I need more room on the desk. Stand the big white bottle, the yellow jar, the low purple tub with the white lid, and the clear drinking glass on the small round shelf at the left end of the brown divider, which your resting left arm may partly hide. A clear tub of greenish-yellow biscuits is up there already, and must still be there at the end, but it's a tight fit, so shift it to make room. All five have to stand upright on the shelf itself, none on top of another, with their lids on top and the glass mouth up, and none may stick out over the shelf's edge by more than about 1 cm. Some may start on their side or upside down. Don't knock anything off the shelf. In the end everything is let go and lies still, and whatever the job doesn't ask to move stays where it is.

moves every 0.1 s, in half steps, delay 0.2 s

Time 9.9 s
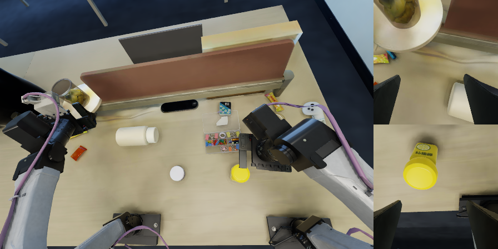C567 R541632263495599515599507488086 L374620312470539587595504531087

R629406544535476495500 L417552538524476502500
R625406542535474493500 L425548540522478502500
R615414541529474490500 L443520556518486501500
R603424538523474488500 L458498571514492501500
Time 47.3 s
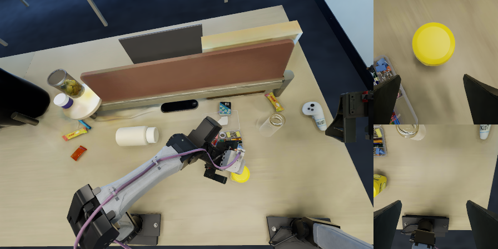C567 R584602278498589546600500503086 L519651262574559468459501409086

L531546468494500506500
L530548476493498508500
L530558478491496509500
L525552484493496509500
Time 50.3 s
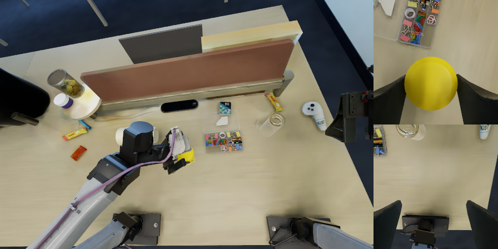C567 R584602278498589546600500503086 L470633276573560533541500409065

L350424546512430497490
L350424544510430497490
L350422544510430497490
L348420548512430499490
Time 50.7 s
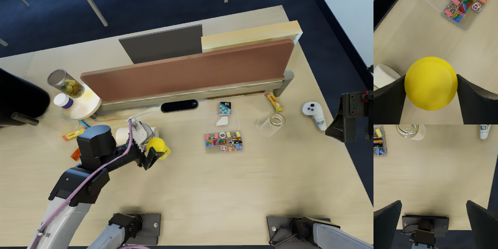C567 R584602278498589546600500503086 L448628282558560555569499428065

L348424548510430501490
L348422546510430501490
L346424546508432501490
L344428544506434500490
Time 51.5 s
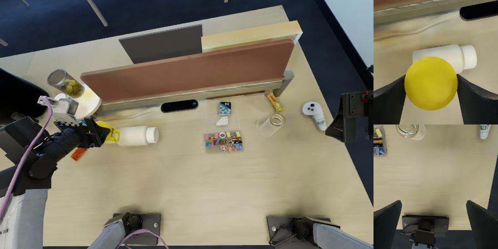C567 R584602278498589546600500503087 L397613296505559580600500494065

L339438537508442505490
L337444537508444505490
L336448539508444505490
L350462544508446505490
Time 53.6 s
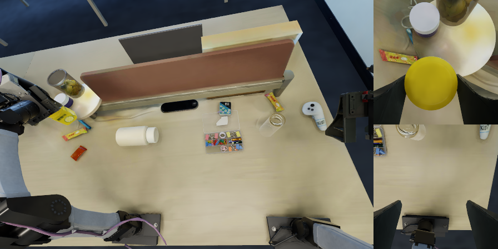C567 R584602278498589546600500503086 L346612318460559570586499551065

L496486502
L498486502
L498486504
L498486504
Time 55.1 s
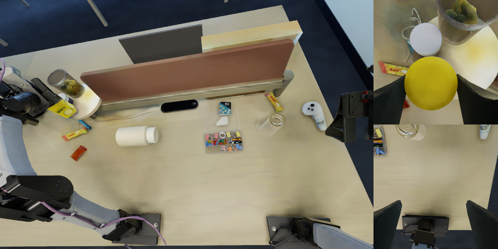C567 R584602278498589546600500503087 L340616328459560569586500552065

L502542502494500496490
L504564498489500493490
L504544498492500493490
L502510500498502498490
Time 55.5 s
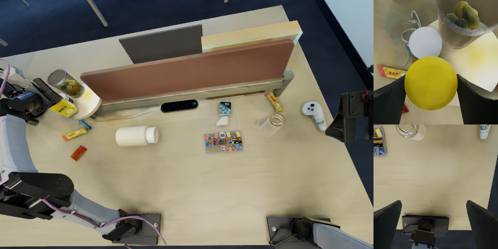C567 R584602278498589546600500503087 L339619330459560569586500552065

hold
hold
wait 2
L498492500502502502523
L496480500504502502523
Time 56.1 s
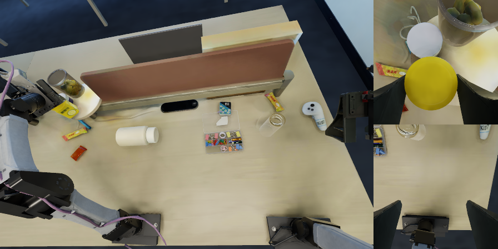C567 R584602278498589546600500503087 L339620330459560568586500552065

L496480500504502502517
L500482502
L511470487
L520450475504502500500
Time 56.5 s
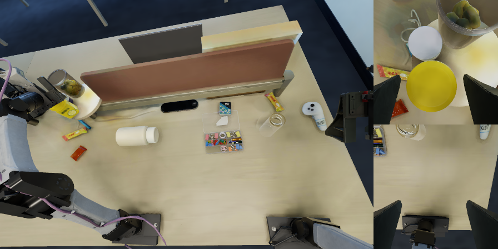C567 R584602278498589546600500503087 L339617330458559569586500552086

L539446465502506500500
L554444454500510498500
L594432453506526500500
L625436462510540503500
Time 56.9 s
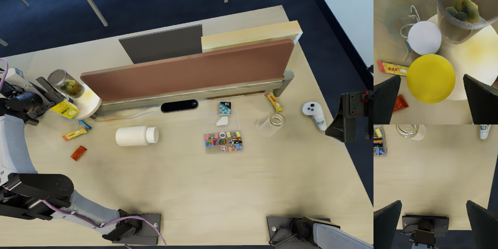C567 R584602278498589546600500503087 L342614326460561568586499551086

L660464482510550505500
L677490498510556505500
L682524504506556500500
L676544504504554500500
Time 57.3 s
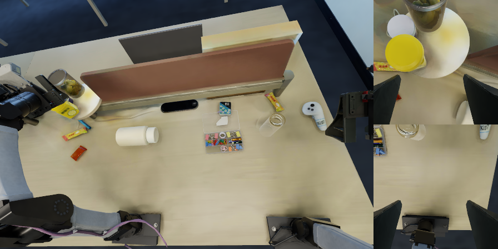C567 R584602278498589546600500503087 L367606324476554581596498529086

L670552503504554500500
L669552499504552500500
L669548495506554500500
L667550491506554498500
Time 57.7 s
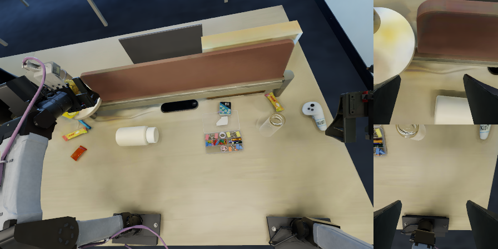C567 R584602278498589546600500503087 L392612328497551586600497505086

L668550487506554498500
L666554483506554498500
L666566479502554498500
L664576477500556498500
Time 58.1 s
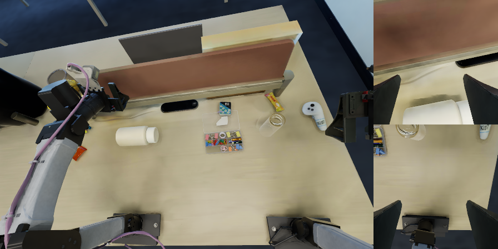C567 R584602278498589546600500503087 L423620330525545586596497473086

L663574471500556498500
L661576467500556498500
L662586459496556498500
L660586454496556498500
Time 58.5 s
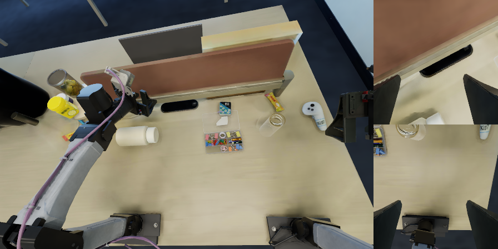C567 R584602278498589546600500503087 L447625329547539579586498450086

L659582448496554498500
L657578444498554498500
L659560444502552498500
L659544448504552496500
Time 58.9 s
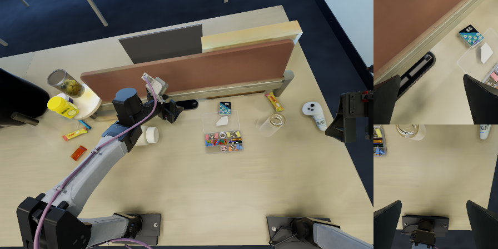C567 R584602278498589546600500503087 L479633323571534562566499425086

L657542444504550496500
L655534446506548494500
L655532442506546494500
L653536440504546494500
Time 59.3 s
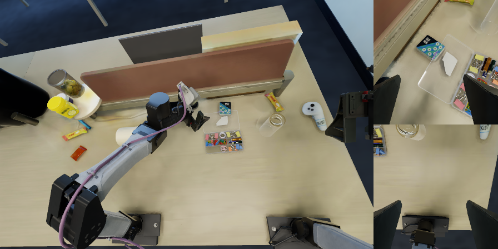C567 R584602278498589546600500503087 L502639316584531544547499412086

L651540442504544496500
L649542444504544496500
L638546451504540496500
L628548460502536496500
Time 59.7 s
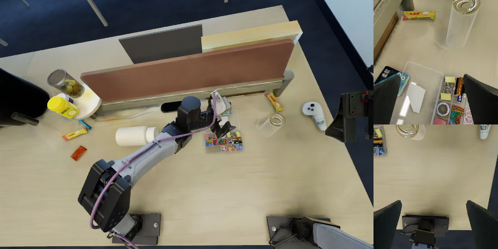C567 R584602278498589546600500503087 L529644307593527524525500403086

L602546480500522498500
L583544494500510500500
L558536501
L540530503
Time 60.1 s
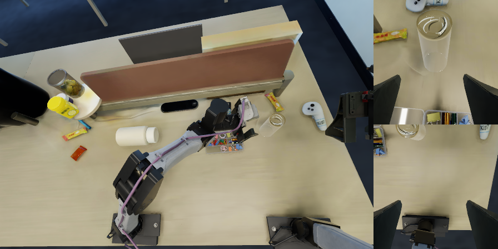C567 R584602278498589546600500503087 L549650303597524511511501401086

L520526504
L508522505
L498524502496498504500
L492528499496500506500
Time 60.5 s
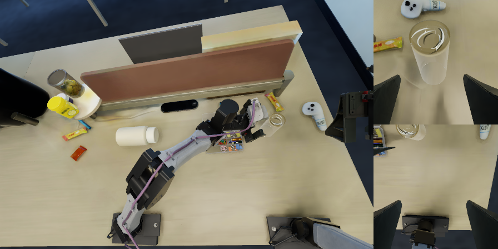C567 R584602278498589546600500503087 L554651304597523510510502401086

L492528497496500506500
L494528498496500506500
L494528496496500506500
L494528498496500506500
L494526498496500504500
L494526498496500504500
L494528498496500504500
L494528498496500504500
L494528496496500506500
L494528496496500506500
L494526498496500504500
L494526498496500504500
L494528498496500506500
L514536499496500506500
L534546501496500506500
L546554504496500506500
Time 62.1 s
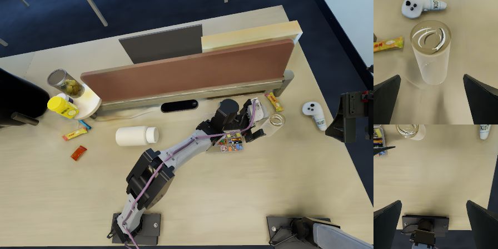C567 R584602278498589546600500503087 L554651304597524510510502401086

L548560498493500508500
L542554499494498506500
L538544503496496504500
L536536505496496504500
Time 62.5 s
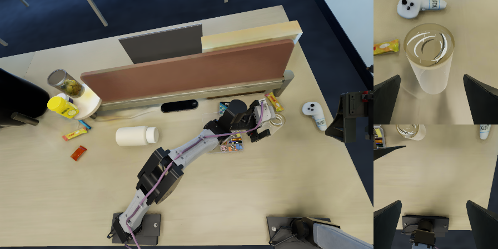C567 R584602278498589546600500503087 L562657304596525509509501400086

L534534505496498504500
L528534502496498504500
L520534502496498504500
L510532499496498506500
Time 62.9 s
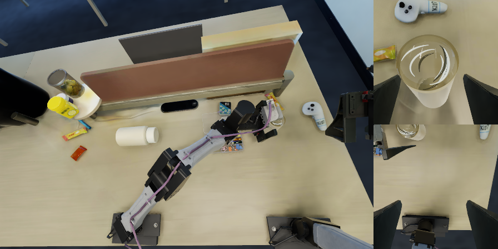C567 R584602278498589546600500503087 L568658305597524509509502400086

L504528498496498506500
L500518500498498502500
L498510500
L498512500498498502460
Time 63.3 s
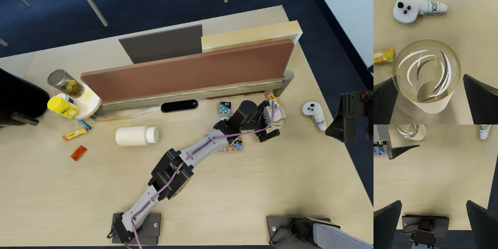C567 R584602278498589546600500503087 L570659305596525509509501400086

L496516500498498502460
L496516498498498502470
L496516498496500502483
L496516498496500502482
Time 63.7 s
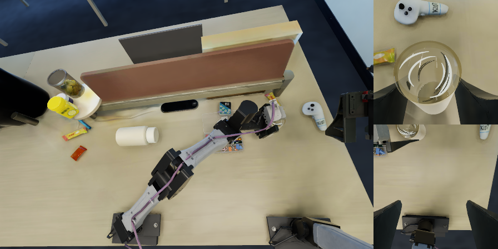C567 R584602278498589546600500503087 L570659305596525510510501400058

L496516498498500502482
L498446502504500496490
L500376504513500491490
L482358499516498501490
L462342495521498510490
L415356485526500524490
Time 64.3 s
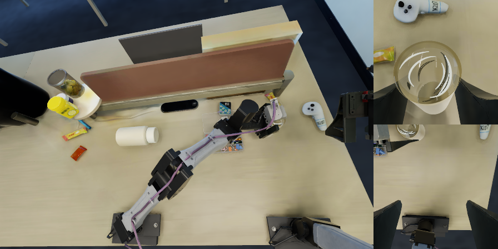C567 R584602278498589546600500503087 L568659305595530509510498401058

L375374478531502535490
L352396464533506541490
L346420468535508543490
L344448470533510545490
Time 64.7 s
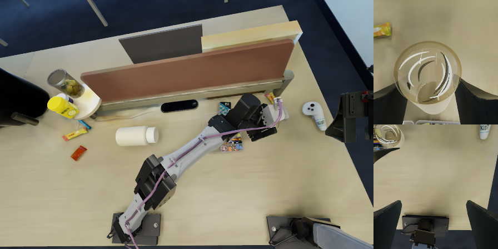C567 R584602278498589546600500503087 L551649297584553509509503400058

L344466466528510546490
L343474462526510548490
L343476462524510548490
L341478461522512548490
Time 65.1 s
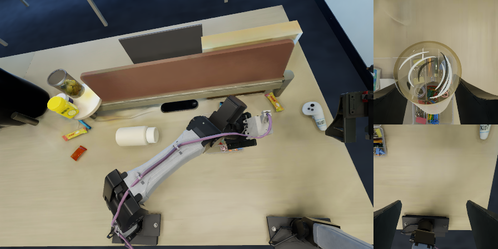C567 R584602278498589546600500503087 L525648288564576509502510400058

L340482463520512548490
L339490461518510550490
L337498459514510551490
L335504457512510555490
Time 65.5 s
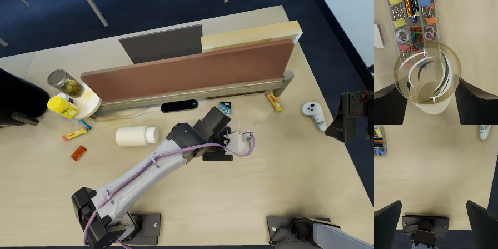C567 R584602278498589546600500503087 L497648278537593508492512401058

L333508457510510555490
L333516457508510557490
L331522457506510557490
L345536462504510556490
